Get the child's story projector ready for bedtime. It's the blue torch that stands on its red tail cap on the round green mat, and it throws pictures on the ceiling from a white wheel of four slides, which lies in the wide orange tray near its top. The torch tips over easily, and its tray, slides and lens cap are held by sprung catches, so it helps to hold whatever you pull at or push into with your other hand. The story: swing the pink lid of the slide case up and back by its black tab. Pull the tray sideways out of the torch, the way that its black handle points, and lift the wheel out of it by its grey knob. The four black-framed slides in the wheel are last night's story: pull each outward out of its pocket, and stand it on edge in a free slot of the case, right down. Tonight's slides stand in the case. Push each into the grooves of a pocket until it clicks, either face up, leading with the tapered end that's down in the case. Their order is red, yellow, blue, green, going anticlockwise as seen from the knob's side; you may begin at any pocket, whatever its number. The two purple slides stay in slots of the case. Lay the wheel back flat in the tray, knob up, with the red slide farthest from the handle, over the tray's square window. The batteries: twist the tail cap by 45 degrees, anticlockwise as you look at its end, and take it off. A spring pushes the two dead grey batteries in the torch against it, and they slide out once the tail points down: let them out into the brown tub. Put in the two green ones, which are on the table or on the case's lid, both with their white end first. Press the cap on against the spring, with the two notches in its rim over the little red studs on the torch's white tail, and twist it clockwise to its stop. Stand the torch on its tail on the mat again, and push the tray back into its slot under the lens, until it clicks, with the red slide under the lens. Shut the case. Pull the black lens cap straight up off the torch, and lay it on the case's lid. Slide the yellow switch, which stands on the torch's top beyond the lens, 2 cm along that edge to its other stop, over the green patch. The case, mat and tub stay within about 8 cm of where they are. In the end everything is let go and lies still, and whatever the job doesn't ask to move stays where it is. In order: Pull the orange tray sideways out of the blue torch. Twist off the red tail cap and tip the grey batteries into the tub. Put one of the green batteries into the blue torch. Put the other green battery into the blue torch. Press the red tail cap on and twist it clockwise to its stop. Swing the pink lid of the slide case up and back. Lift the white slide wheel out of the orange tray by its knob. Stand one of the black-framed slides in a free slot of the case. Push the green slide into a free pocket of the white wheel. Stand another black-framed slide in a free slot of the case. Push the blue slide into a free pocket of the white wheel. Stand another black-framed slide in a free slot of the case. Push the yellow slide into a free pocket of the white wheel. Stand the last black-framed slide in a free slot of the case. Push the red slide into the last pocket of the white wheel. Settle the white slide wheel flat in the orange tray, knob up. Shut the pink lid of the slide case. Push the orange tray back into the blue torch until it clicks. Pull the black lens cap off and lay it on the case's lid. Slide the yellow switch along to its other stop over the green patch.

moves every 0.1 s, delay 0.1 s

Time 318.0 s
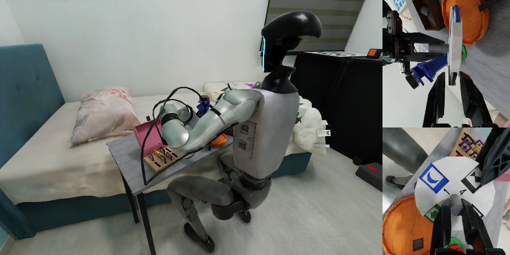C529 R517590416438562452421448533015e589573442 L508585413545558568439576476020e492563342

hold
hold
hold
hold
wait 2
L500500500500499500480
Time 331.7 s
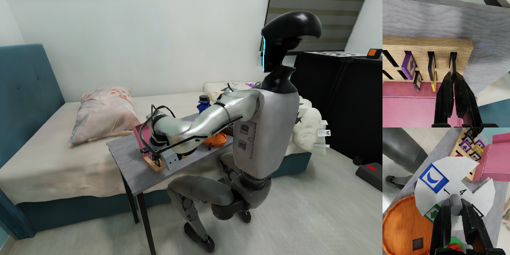C529 R517590417438562452421448533015e589573442 L463610378478594527425502434004e493551333

L500505499
L500504499
L500503499
L501503500
L501503500
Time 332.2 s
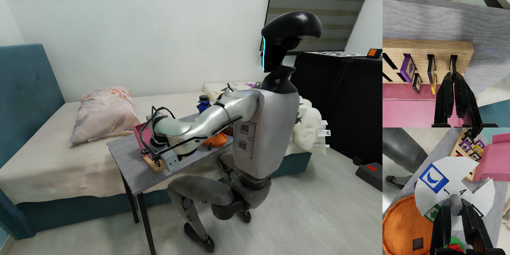C529 R517590417438562452421448533015e589573442 L463610378478594527425501434004e493552333

L501503500
L501503500
L501503500
L501503500
L502503500
L502503500
L501503500
L501503499
L501503499
L501503500
L501503499499499499518
L501503499499499499518
L502503499500500499512
L501502499
L501502498
L500501498
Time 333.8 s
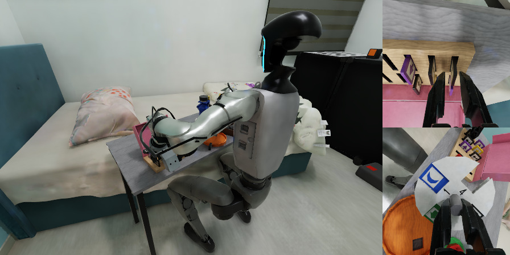C529 R517590417438562452421448533015e589573442 L463611378479594527425502434020e493552333

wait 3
L500495499
L500489499
L501484500
L501482500
L502487501
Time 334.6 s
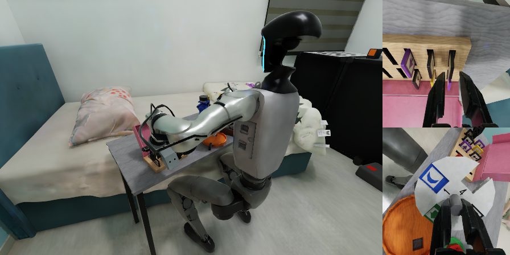C529 R517590417438562452421448533015e589573442 L463607378479594526425501434020e492550334

L500490506
L499493512
L498494514
L499498511
L500500511
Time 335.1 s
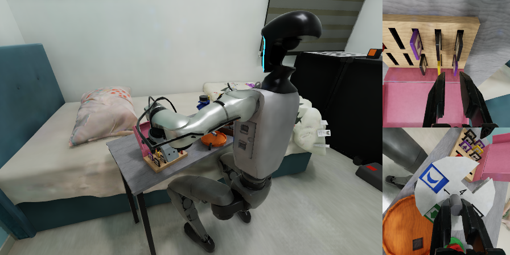C529 R517590417438562452421448533015e589573442 L462603384478593528424501435020e491549337

L500501512
L500501511
L500501510
L499501509
L500501509
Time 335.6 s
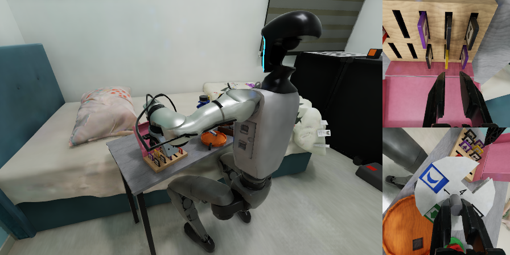C529 R517590417438562452421448533015e589573442 L461602389478594527424501435020e489551341

L500504506
L501506505500499499500
L500507504
L498506504
L498505504
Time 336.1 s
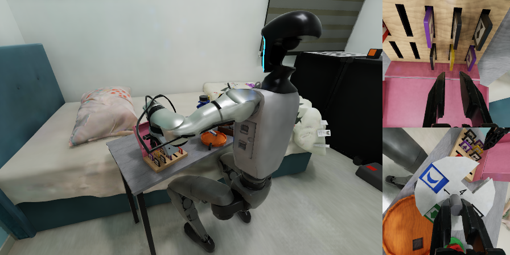C529 R517590417438562452421448533015e589573442 L461605391479594527425502433020e488553344

L498504503
L499504502
L499504501
L499504502
L500504501
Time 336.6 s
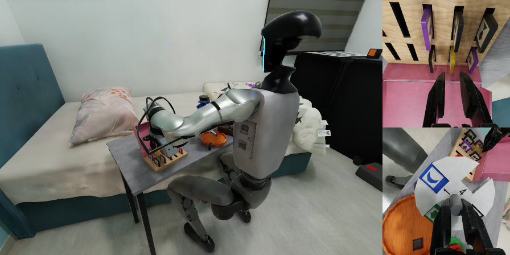C529 R517590417438562452421448533015e589573442 L461606392478594527425502433020e488554345

L500504500
L500503501
L500504500
L500504500
L500504500
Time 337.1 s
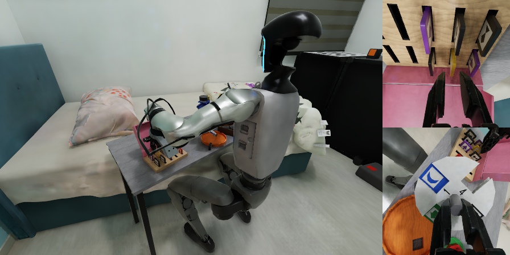C529 R517590417438562452421448533015e589573442 L461608392478594527425502433020e488554345

L500504500
L500504500
L500504500
L501504500
L500504499
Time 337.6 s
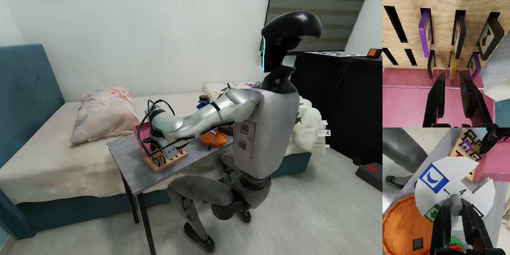C529 R517590417438562452421448533015e589573442 L461609392478594527426502433020e488555345

L500504500
L500503500
hold
hold
hold
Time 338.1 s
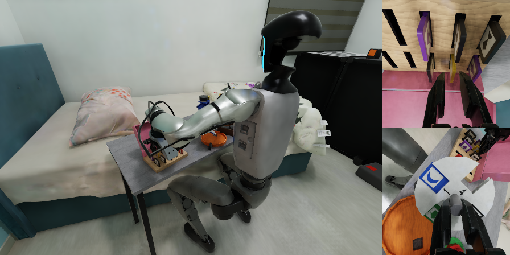C529 R517590417438562452421448533015e589573442 L461610392478594527426502433020e488556345

hold
L500500500500500500480
L500500500500500500480
L500500500500500500493
hold
hold
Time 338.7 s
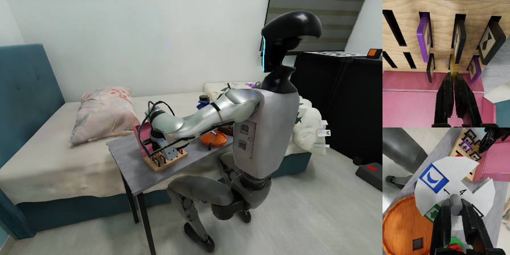C529 R517590417438562452421448533015e589573442 L461610392478594527426502433004e488555345

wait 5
L500494500
L500488500
L501482501
L500480502
L500479502
L500479503
L501478504
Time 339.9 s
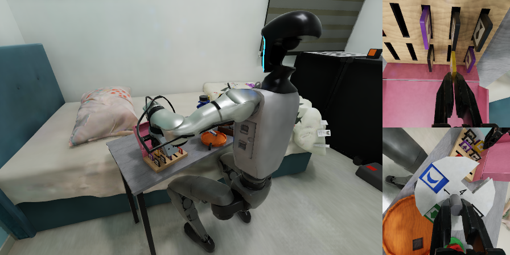C529 R517590417438562452421448533015e589573442 L461604391478594525426501433004e488552345

L501480504
L501486503
L501491503
L500495502
L499495502
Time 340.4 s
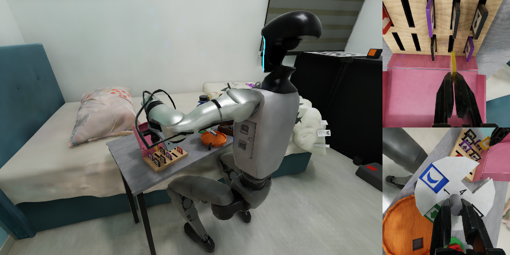C529 R517590417438562452421448533015e589573442 L461600391479594525426502433004e487550345

L499495503
L499495502
L499496502
L499496502
L499496502
L499496502
L499496502
L499496502
L499496502
L499496502
L499496502
L504493504503501498497
L509490506505502496497
L514487508507503494497
L516487508507504493498
L516487508507504493498
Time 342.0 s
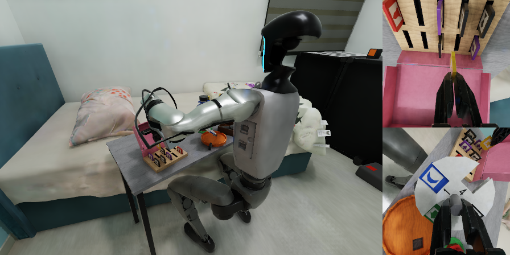C529 R517590417438562452421448533015e589573442 L464597393485594531425509435004e487549344

L511490507505503495498
L511490506505502495498
L512489507506502495498
L515487508507503494498
L515486509507504493498e501490496
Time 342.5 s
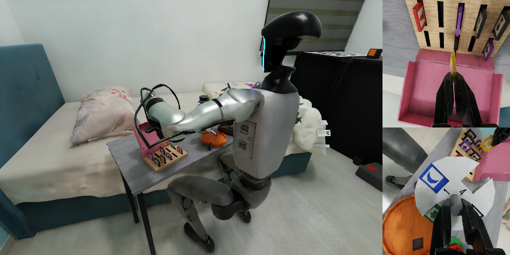C529 R517590417438562452421448533015e589573442 L470594395494593537424520438004e488548342

L515486509507503493498e501489496
L511491505505502495498
L513492507506502494498
L513490507506503494498
L515487508507503494498
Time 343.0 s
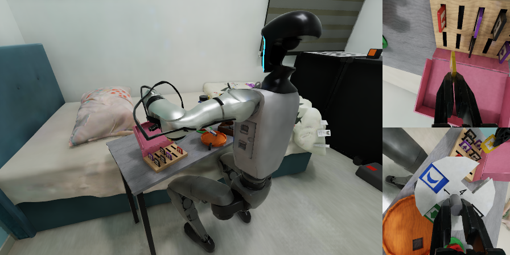C529 R517590417438562452421448533015e589573442 L474591397503590544424531443004e488545341

L516487507507503493498
L516486508507503493498
L511488507506502495498
L511489506505503495498
L512489506506503494498
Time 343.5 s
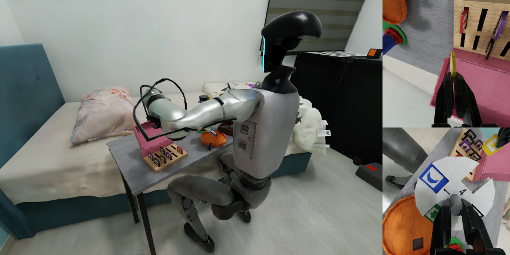C529 R517590417438562452421448533015e589573442 L480588400512586550425541448004e488545340

L515487507507503493498
L516486508507503493498
L517486508507504493498
L512489506506502495498
L511489506506502495498e501494498
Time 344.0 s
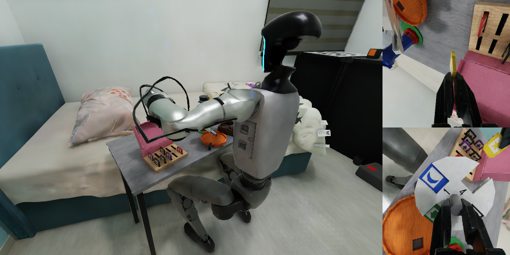C529 R517590417438562452421448533015e589573442 L485585402521580556428551454004e489545339

L513488507506503494498e501495498
L515487507506503493498
L518488507507503491498
L518487507507503491498
L512488507506502494498
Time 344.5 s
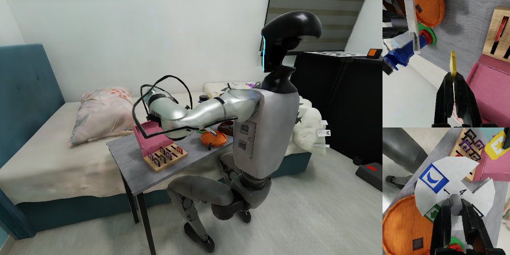C529 R517590417438562452421448533015e589573442 L491581404530574561431561460004e489544339

L512488506506503494498
L514488507507503494498
L517486508508503493498
L517486507507503492498
L517485508507503492498
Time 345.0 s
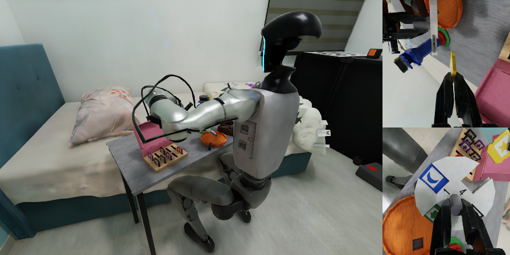C529 R517590417438562452421448533015e589573442 L496578406537566565435569467004e489545338

L512489506506503494498
L508492504504502496498
L504494502503501498498
L502495501
L502495501
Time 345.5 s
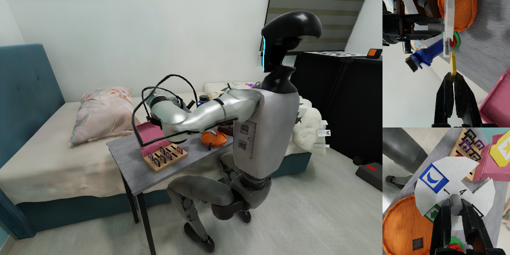C529 R517590417438562452421448533015e589573442 L498576407542562567438573471004e489546339

L502496501
L502496501
L502496501
L501496501
L501496501
L501497501
L501497501
L501496501
L501496501
L501497501
L501497501
L501496501
L501496501
L501496501
L501497501
L501497501
L501497501
L501497501
L501497501
L501497501
L501497501
L502500501502501498498
L503502502504502497498
L502502502503502498498
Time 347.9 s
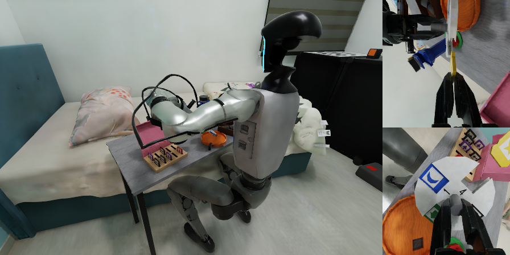C529 R517590417438562452421448533015e589573442 L500576408544559567439575474004e489547339

L501503501
L502503501
L503503502
L502504502
L504504501
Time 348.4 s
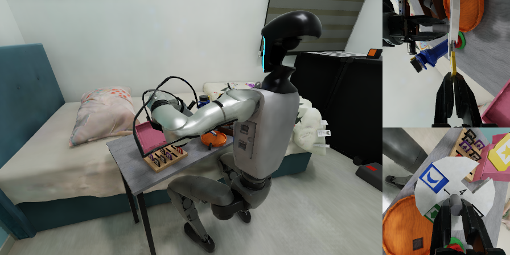C529 R517590417438562452421448533015e589573442 L500577409545558568440576475004e489550339

L504503502
L504503501
L503503501
L503503501
L503503501
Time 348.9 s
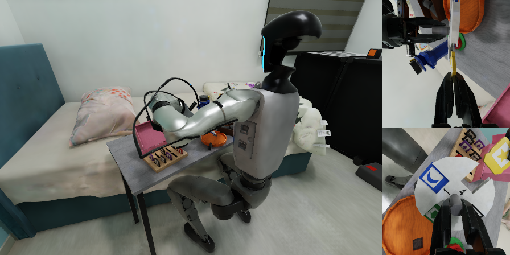C529 R517590417438562452421448533015e589573442 L501578409545558568440576475004e490550339

L503503501
L503503501
L503503501
L503503501
L503503501
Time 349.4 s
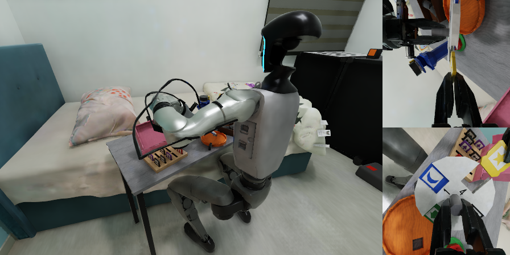C529 R517590417438562452421448533015e589573442 L502579410545558568440576475004e490551339

L503503501
L503503501
L503503501
L503502501
L502502500
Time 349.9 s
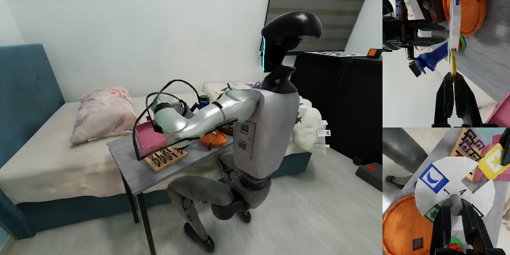C529 R517590417438562452421448533015e589573442 L503579410545558568440576475004e490552339

hold
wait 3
L503503501
L505505503
L506506504
L506505503
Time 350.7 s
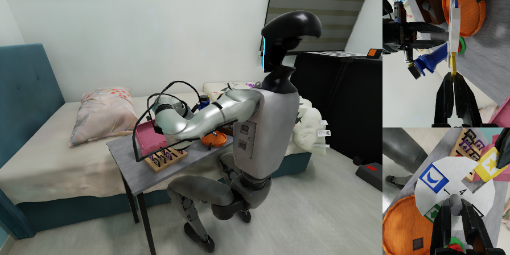C529 R517590417438562452421448533015e589573442 L504581411545558568440576475004e490553340

L505504503
L505503503
L505503503
L504503503
L504503503
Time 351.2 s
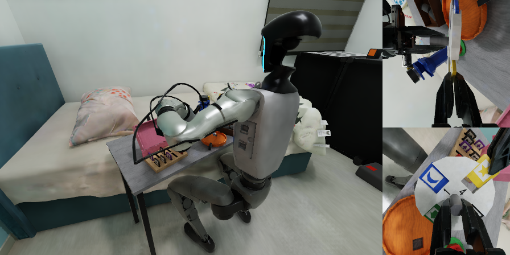C529 R517590417438562452421448533015e589573442 L506583412545558568440576475004e490555340

L503502502
L503501502
L503501502
L503502502
L504501502
